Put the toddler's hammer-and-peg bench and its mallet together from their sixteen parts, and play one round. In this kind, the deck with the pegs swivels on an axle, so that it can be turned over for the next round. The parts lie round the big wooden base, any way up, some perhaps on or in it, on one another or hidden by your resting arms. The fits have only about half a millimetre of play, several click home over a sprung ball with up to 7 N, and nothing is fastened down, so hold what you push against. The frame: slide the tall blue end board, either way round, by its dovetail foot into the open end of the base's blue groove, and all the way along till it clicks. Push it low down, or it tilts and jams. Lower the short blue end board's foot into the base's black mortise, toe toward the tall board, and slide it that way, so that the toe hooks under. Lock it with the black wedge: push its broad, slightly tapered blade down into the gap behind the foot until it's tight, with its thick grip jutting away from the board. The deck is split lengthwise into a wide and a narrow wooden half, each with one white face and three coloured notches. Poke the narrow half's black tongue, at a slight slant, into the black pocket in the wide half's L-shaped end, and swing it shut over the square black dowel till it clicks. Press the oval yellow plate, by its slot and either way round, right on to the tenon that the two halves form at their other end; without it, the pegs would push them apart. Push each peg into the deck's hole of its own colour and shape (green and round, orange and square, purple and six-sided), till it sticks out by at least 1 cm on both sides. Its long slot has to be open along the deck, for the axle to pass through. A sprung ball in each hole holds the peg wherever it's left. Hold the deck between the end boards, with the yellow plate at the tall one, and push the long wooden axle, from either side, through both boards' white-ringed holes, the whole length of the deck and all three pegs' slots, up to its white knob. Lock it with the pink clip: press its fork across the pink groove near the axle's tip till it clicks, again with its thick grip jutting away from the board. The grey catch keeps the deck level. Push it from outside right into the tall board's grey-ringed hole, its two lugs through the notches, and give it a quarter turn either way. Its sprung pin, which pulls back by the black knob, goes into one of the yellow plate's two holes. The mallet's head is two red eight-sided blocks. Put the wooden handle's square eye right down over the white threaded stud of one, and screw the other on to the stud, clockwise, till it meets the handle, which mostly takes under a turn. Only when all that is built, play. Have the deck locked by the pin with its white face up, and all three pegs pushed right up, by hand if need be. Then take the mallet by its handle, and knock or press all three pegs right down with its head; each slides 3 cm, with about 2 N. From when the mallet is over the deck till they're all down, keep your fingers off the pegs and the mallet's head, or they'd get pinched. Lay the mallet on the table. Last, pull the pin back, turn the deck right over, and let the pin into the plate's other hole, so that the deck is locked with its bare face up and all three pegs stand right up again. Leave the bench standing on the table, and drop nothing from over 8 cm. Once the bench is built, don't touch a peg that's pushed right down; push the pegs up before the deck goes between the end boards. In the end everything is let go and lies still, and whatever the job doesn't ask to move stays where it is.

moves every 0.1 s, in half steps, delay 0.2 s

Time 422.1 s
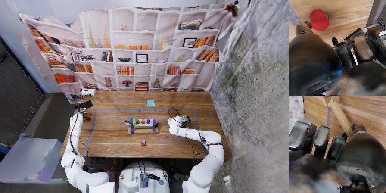C553 R597808401522597485442501419016e604718328 L364812428500600500443500582059e396735307

R500502496
hold
hold
hold
hold
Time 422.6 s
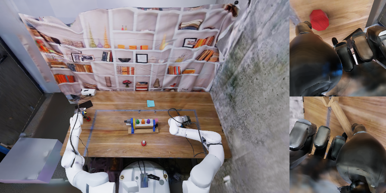C553 R597808401521596485442500419016e604718328 L364812428500600500442500582059e396736307

L499518497
L500534496501502498500
L504540493
L500532496
L501522498
L500518500
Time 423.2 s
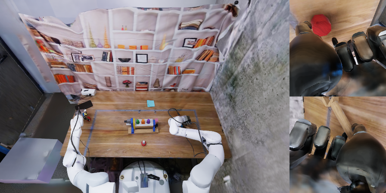C553 R597808401521597485442500419016e604718328 L364819428501600500443500582059e398737308

L502514501
L503512499
L503512499
L501516498
L502514501
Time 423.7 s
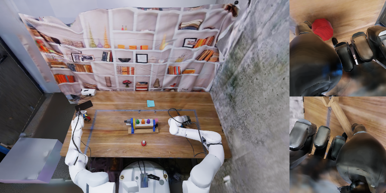C553 R597808401521597485442500419016e604718328 L364823428501600500443500582059e400737310

L502506501500500500460
L502500501500500500460
L500500500500500500464
L498500499500500500465
L498500499500500500465
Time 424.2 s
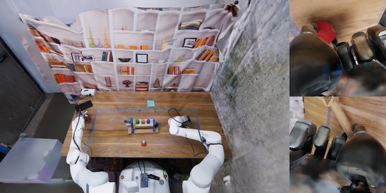C553 R597808401521597485442500419016e605717327 L364824428500600500443500582037e401738311

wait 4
R497480498500484500490
R491460495500468500490
R485454489500460500490
R479460484500460500490
R471466477500460500490
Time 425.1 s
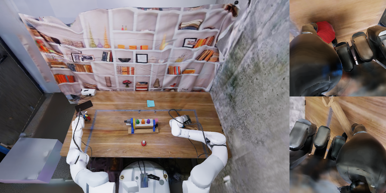C553 R595803400524596489457500410016e611714323 L364824428500600500443500582038e401738311

R467470473500460500490
R460474469500462500490
R455476466497462501490
R448478462497460501490 L500476500
R445476463500460500490 L500452500
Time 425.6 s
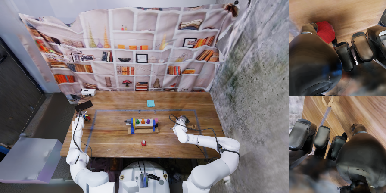C553 R585796394526596498491500400016e621708312 L364824428500600500443500582038e400737310

R450482463500466500490e520480468 L518440492500504500490
R455488466500472500490e514482476 L539444483500508500490
R458488469500474500490 L554450477500510500490
R475494479500484500490 L535472483500506500490
R474494481500484500490 L538474482500508500490
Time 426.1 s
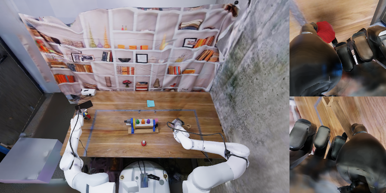C553 R572791386526596506520501402016e626704303 L370811425501600500446500584038e393736302

R464494475500480500490 L547470473498508499490
R453492469500474500490 L557458472500510500490
R471496479500484500490 L538476482500506500490
R473496478498484499490e503488495 L539478480500508500490
R462496474500480500490e504486493 L549474474498508499490
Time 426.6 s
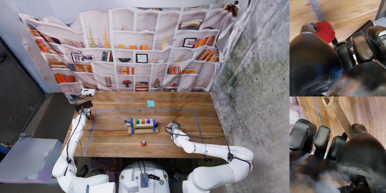C553 R564790381524597510536501407016e628703299 L380803421501600501452500588037e388734293

R451494468500474500490 L559462473500510500490
R471498477498484499490 L540478481500508500490
R471496479500484500490 L539480479500508500490
R461496476500478500490 L550476473499508502490
R451498466500474500490 L562468471500512500490e492498477
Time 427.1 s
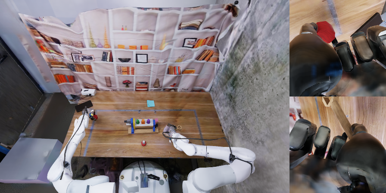C553 R555789375522596514551501414016e629701297 L391797416501600500458500591037e385731288

R471498479500484500490 L542480482500508500490e497504485
R469500478500484500490e498486508 L540482481500506500490
R461500476500480500490e498482512 L551478474498508499490
R451500468500474500490 L565472470498512499490
R471500479500484500490 L539482480500508500490
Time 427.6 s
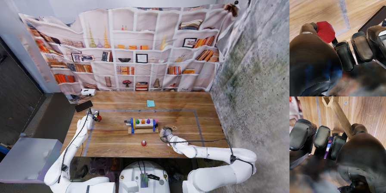C553 R545789369519597518565501424016e629700297 L404791410501600500466500594037e383730284

R471502479498484499490 L541484479500508500490
R461502476501478498490e493482521 L551482474500508500490e501510487
R450502470500472500490e492478527 L567476471500512500490e503514486
R471502479500482500490 L545486481501508498490
R474502481501484498490 L543486480501508498490
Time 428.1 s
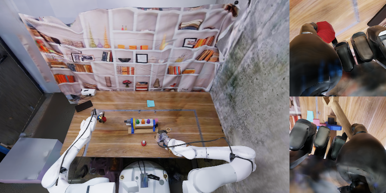C553 R535789362515597521579501438016e628698300 L416786404500600500474500597037e382729281

R464504478501478498490 L553484475500508500490
R455506470498474499490e485476535 L568480469500512500490
R473504483500484500490e487476532 L544488479500508500490
R478506486501484498490 L542492478498508499490e506516497
R471510482501478498490 L551490474498508499490e508520498
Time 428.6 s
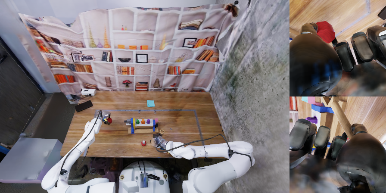C553 R526789357511597523587501452016e626694305 L429782399501600500482500598037e382730280

R461510476501472498490 L572486469500512500490
R478506486501484498490 L546492480500508500490
R479508488500484500490 L548496479498510499490
R472512484500478500490 L556496474500510500490
R470514481501474498490 L573492468501512498490
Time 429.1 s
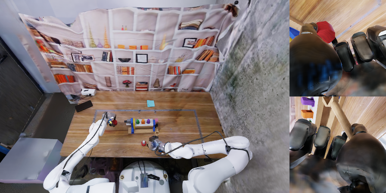C553 R519791353507597525594501467016e623691311 L440780393500600500489500599037e383733280

R481508489501484498490 L549496477499508497490
R483510490500484500490 L548498479498508499490
R479514488500478500490 L556498474500510500490
R477518485501474498490 L574498466500514500490
R485512494501484498490 L547500478498508499490
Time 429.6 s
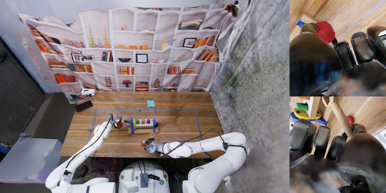C553 R513793348502597526599502485016e620690315 L454778387500600500498500600037e385735282

R489514496501484498490 L548502479498508499490
R486518492500478500490 L558504475500510500490
R484522491500474500490 L576506467499514497490e524534514
R492516498501484498490 L549506477499508497490e518526508
R496522500501484498490 L549508477498508499490
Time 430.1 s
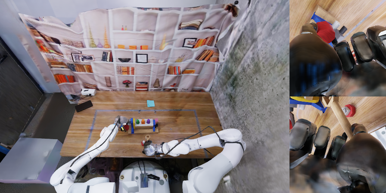C553 R508797346497597526600502504016e617689320 L467779381500600500507500600037e388739284

R493530496500478500490 L557510472500510500490
R495538497501474498490 L574512466498514499490
R497526501501484498490 L548508476498508499490
R501524503501492498490 L547510478498508499490
R500528500 L556516474498510499490
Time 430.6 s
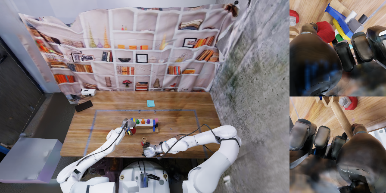C553 R507803345493596526598501520016e613690325 L480781375500600500515500599037e393745287

R500534500500496500490 L569520467498512499490
R499526497 L549514474498510499490
R500512500 L539516479498508499490
L531518485500506500490
L532520484
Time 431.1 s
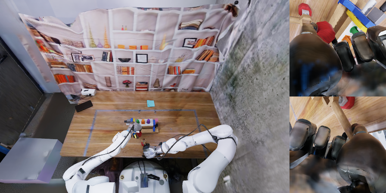C553 R507808345493596526597501523016e611692327 L491784370500600500521500598037e398750289

L525516489498504499490
L522514489
L516510493500504500490
L516510493
L512510495
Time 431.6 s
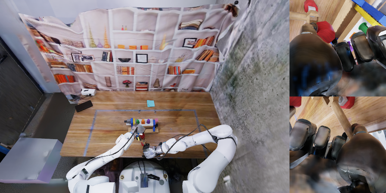C553 R507808345493596526597501523016e611692327 L497787367501600500525500597037e400753289

L515510494498502499490
L515508494
L508506498
L503502499
hold
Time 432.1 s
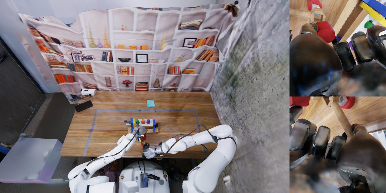C553 R507808345493596526597501523016e611692327 L500789366501600500527500596037e402754290

hold
R497506501
R496510500498504499490
R498508499
hold
hold
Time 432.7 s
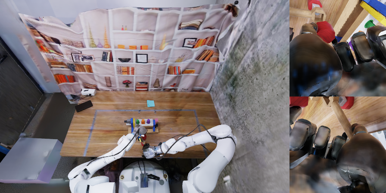C553 R506809345494597525598501521016e610693327 L500789366501600500527500596037e402754290

hold
R500504500
R500508500
R498510499
R498508499
R498508499
R500510500
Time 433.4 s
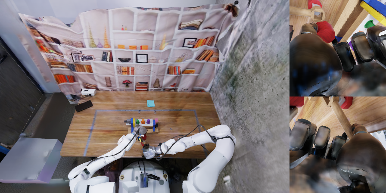C553 R506811345494597525598501521016e610694328 L500789366501600500526500596037e402754290

R500510500
R498510499
R498508499
R498508499
R498508499
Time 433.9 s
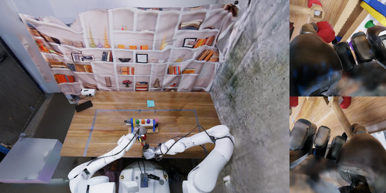C553 R506813345494597525598501521016e609696328 L500789366501600500526500596037e402754290

R498508499
R498508499
R498508499
R499510497
R499510497
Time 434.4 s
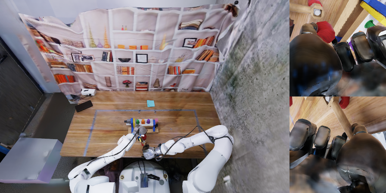C553 R506815345494597525598501521016e608697329 L500789366501600500526500596037e402754290

R499510497
R498510499
R500512500
R500514500
R499508497
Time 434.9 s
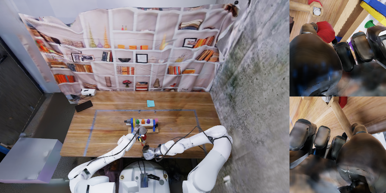C553 R506818345494597525598501521016e608699329 L500789366501600500526500596037e402754290

hold
hold
hold
L500522500
L502544501
L499556497
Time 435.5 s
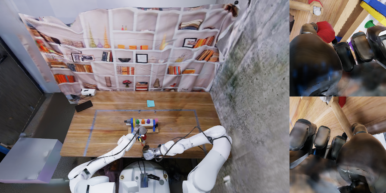C553 R506819345494597525598501521016e607700329 L500791367501600500526500597037e402755289

L500550496
L499538497
L499522497
L501518498
L503518499
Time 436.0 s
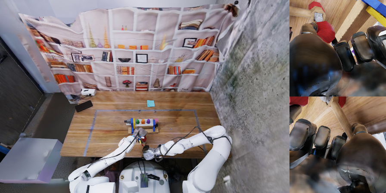C553 R506819345494597525598501521016e607700330 L500800366501600499526500597037e402756286

L501520498
L501518498
L500516500
L501516498
L501514498
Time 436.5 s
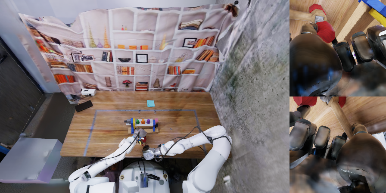C553 R506819345494597525598501521016e607700330 L500804367501600499526500597037e403756285

L501508498
hold
hold
hold
hold
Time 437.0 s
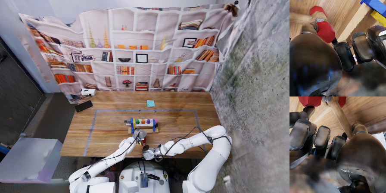C553 R506819345494597525598501521016e607700330 L500805366501600499526500596037e403757284

hold
L501506498503500499490
L501512498505500498490
L500514496
L497510496
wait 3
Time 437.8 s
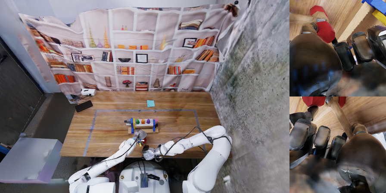C553 R506819345494597525598501521016e607700330 L500807366502600502527498596037e403757283

L496504500
L496506500497500501490
L497506498
hold
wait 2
L501502503
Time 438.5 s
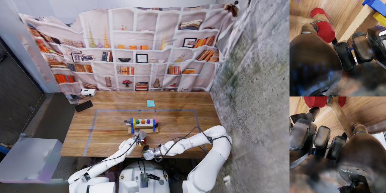C553 R506819345494597525598501521016e607700330 L500808366501600501526499596037e402757283

L501506503
L502508501
L503508499
L504510497
L504510497
L502512497
L500500500
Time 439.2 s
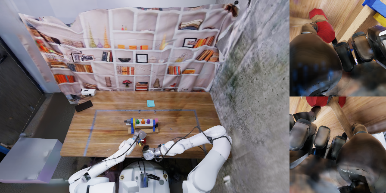C553 R506819345494597525598501521016e607700330 L500809367502600501526498596037e403757283

L500500500500500500490
hold
hold
hold
hold
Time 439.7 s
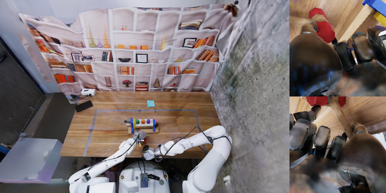C553 R506819345494597525598501521016e607700330 L500809367502600501526498596037e403757283

L501504498
L501508498
L502512497
L500500500
L500500500500500500490
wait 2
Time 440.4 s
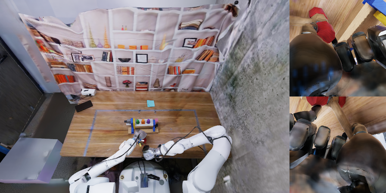C553 R506819345494597525598501521016e607700330 L500809367502600502527497596037e403757283

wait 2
L500494500
L500486500
L500480500
R503502504 L501474503
R503502504 L501482503
R503502504 L501490503
R503502504 L499496502
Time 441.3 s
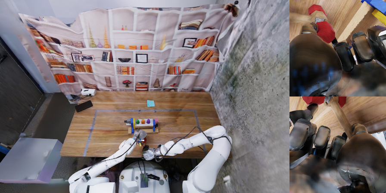C553 R506819344493597525598501521016e607700330 L500806367502600502527497596037e403757283

R501500503
hold
hold
hold
hold
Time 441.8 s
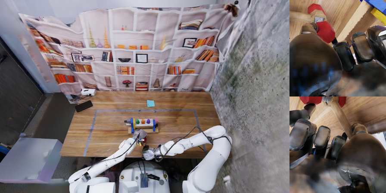C553 R506819345493597525598501521016e607700330 L500806367502600502527497596037e403757284

L499504497499500502490
L497510494496500503490
L498508495
L501504498
hold
L501504498
L502504497
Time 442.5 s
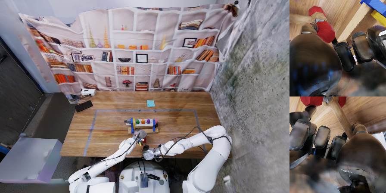C553 R506819345494597525598501521016e607700330 L500806367501600501526499596037e403757284

L502504497
L502502497
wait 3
L503504499
L503508499
L501508498
L501504498
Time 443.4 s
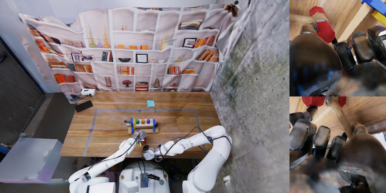C553 R506819345494597525598501521016e607700330 L500807366501600501527499596037e403757284

hold
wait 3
L499504502
L499508502
L499508502
L500510500
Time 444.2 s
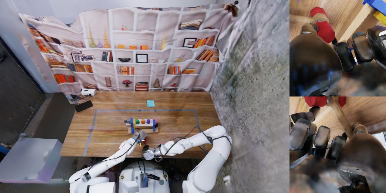C553 R506819345494597525598501521016e607700330 L500808366501600501526499596037e403757283

L500510500
L501510498
L498510499
L500500500
L500500500500500500490
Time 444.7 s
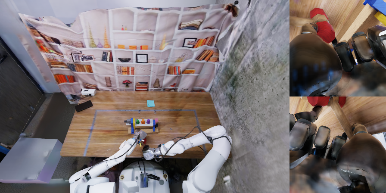C553 R506819345494597525598501521016e607700330 L500810367501600502527498596037e403758283

hold
hold
hold
hold
L500504500
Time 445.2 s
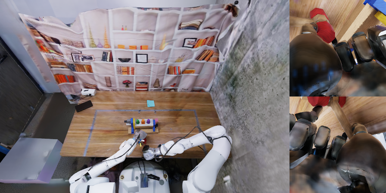C553 R506819345494597525598501521016e607700330 L500810367501600501527498596037e403758283

L500506500
L498510499
L500500500
hold
hold
hold
